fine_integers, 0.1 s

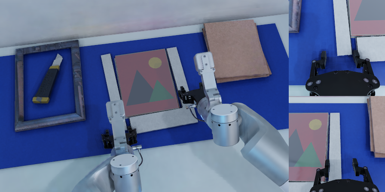R 592 -103 59, 74 10 -66, 14 -99 0, 49. L 493 115 19, 70 7 -71, 10 -100 0, 55. Camera 88 77 1013, 46 -4 -89, -8 -100 0
59185,-10343,5927,-28071,-1994,-12678,4875,49250,11486,1883,-28662,-1407,-11844,5503

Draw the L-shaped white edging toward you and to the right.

59181,-10339,5918,-28077,-2000,-12668,4959,49177,10927,1588,-28713,-1407,-11730,6104
